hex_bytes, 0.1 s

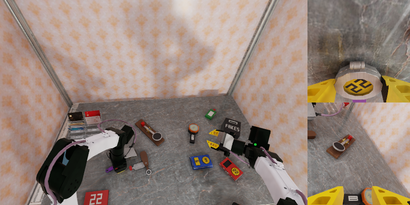R 249 603 358, -79 27 55, 36 -53 77, 30. L -194 784 315, -16 98 -8, 48 1 -88, 48. Camera 800, -1 72 69, 100 1 0

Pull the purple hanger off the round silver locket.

8487507EA8867A275CADC7F37FE7D7800800800990
